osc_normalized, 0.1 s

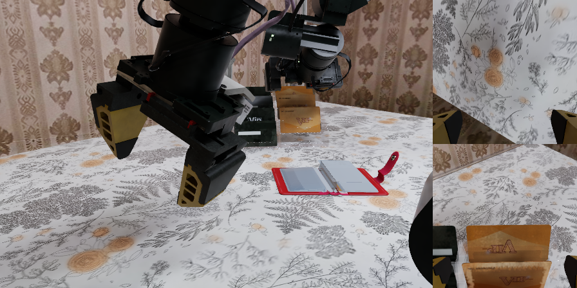R 426 -112 122, 64 -59 -49, -66 -75 4, 92. L 254 366 109, 39 12 -91, -88 -24 -40, 75. Camera -8 536 228, 69 -65 -30, -69 -73 0

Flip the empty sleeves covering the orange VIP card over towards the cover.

[-0.026, 0.004, 0.067, 0.061, 0.089, 0.017, -0.93, 0.000, 0.000, 0.000, 0.000, 0.000, 0.000, -0.62]
